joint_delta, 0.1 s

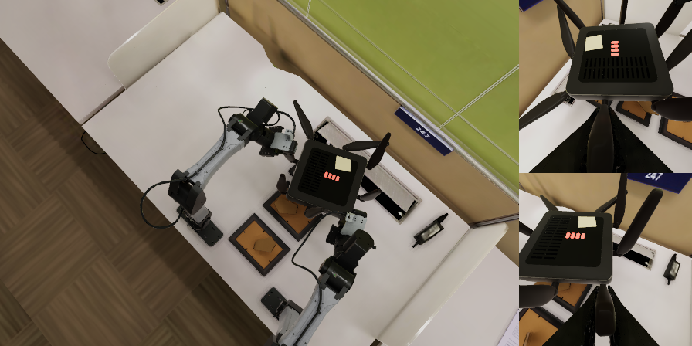R joints 9 69 71 -45 -12 -13, 334 -141 260, 67 32 -67, 45 -89 2, 14. L joints 5 93 89 -61 44 61, 374 148 237, 36 -66 -66, -90 -43 -6, 13. Camera 38 -50 1384, 18 18 -97, 71 -70 0

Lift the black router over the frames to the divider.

R393405429486470479486 L395509520547462457487
